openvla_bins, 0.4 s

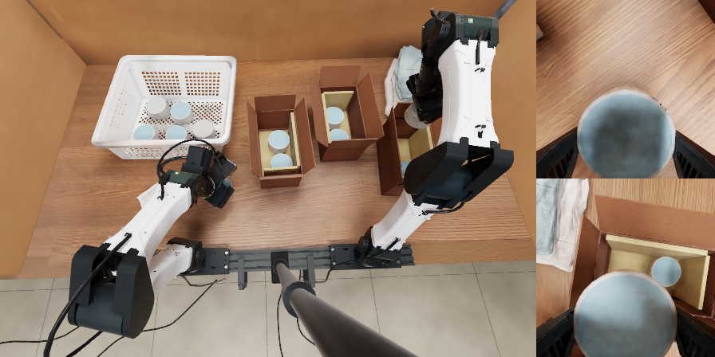R 405 -180 648, 40 28 87, 9 93 -34, 72. L -151 33 785, 18 8 98, 81 55 -20, 72. Camera 790, 0 -34 -94

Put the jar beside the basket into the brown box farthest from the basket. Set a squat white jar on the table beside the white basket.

141 135 134 124 134 141 86 128 128 127 128 128 128 87
